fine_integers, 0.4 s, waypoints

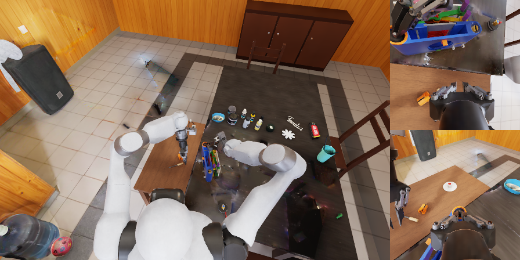R 608 -152 123, 57 43 -70, 60 -80 0, 9. L 484 -23 101, -39 -12 -91, -92 12 38, 17. Camera -119 -62 1162, 63 -1 -77, 1 -100 2
60756,-15249,12290,-25487,-8516,-10704,875,48423,-2336,10079,18511,-20343,-2517,1682

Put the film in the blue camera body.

59781,-15902,13400,-25485,-8505,-10714,2274,48415,-2339,10077,18516,-20336,-2511,1762
